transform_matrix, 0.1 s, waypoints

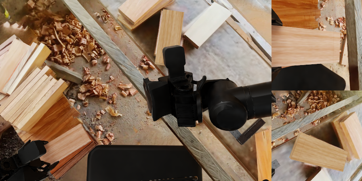R 394 -97 356, 58 5 -82, 8 -100 -1, 105. L 208 326 168, 19 -45 -87, -91 -42 2, 74. Camera 191 18 1119, 22 -3 -98, -12 -99 0
right matrix: 0.814 0.078 0.575 0.394 0.058 -0.997 0.052 -0.097 0.578 -0.009 -0.816 0.356; gripper: 0.105
left matrix: 0.373 -0.908 0.192 0.208 -0.789 -0.419 -0.449 0.326 0.488 0.016 -0.873 0.168; gripper: 0.074

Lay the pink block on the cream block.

right matrix: 0.645 0.612 0.456 0.315 0.499 -0.791 0.356 -0.073 0.579 -0.002 -0.816 0.345; gripper: 0.104
left matrix: -0.119 -0.990 -0.070 0.297 -0.856 0.138 -0.497 0.184 0.502 0.001 -0.865 0.231; gripper: 0.033
